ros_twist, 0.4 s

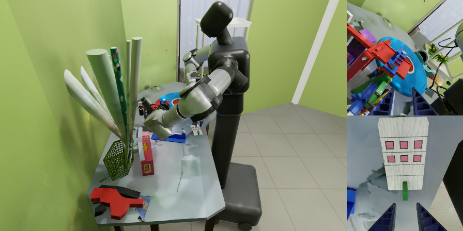R 116 28 60, -10 23 -97, -93 -37 0, 28. L 328 155 254, 21 -95 -21, -64 -30 70, 23. Camera 58 1124 886, 17 -81 -57, -98 -20 0

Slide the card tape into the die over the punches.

right_twist: {linear: {x: 0.001, y: 0.007, z: -0.009}, angular: {x: 0.00, y: 0.00, z: 0.00}}
right_gripper: {position: 0.029}
left_twist: {linear: {x: 0.000, y: 0.000, z: 0.000}, angular: {x: 0.00, y: 0.00, z: 0.00}}
left_gripper: {position: 0.024}
